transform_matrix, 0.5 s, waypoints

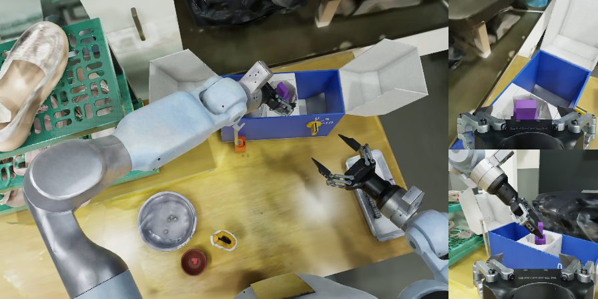R 364 -238 259, 86 44 -26, 45 -89 -1, 90. L 552 -192 224, 27 -63 -73, -92 -38 -1, 103. Camera 170 71 1178, 26 -7 -96, -26 -97 0
right matrix: 0.235 0.452 0.861 0.364 0.112 -0.892 0.437 -0.238 0.966 -0.006 -0.260 0.259; gripper: 0.090
left matrix: 0.271 -0.924 0.268 0.552 -0.675 -0.381 -0.632 -0.192 0.686 -0.010 -0.727 0.224; gripper: 0.103

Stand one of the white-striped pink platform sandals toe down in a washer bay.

right matrix: 0.235 0.452 0.861 0.364 0.112 -0.892 0.438 -0.238 0.966 -0.006 -0.260 0.259
left matrix: 0.271 -0.925 0.266 0.540 -0.678 -0.380 -0.629 -0.169 0.683 -0.009 -0.730 0.265
